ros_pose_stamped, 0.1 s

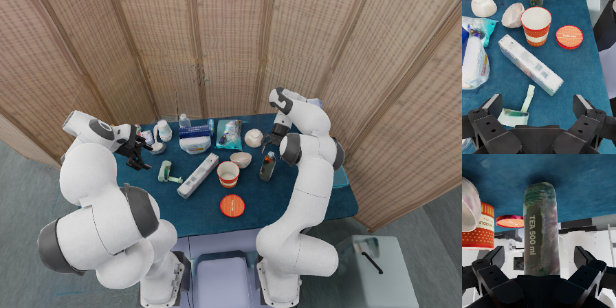R 497 -254 133, -82 35 -45, -40 -92 1, 85. L 385 293 293, 5 -57 -82, -100 -9 0, 85. Camera -160 -35 1172, 54 -1 -84, -1 -100 1
right_pose: {position: {x: 0.4968, y: -0.2536, z: 0.1328}, orientation: {x: -0.833, y: 0.176, z: 0.514, w: 0.103}}
right_gripper: {position: 0.0849}
left_pose: {position: {x: 0.3846, y: 0.2934, z: 0.2928}, orientation: {x: 0.703, y: -0.643, z: 0.222, w: 0.205}}
left_gripper: {position: 0.0850}

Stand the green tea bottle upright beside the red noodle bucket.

finished: true
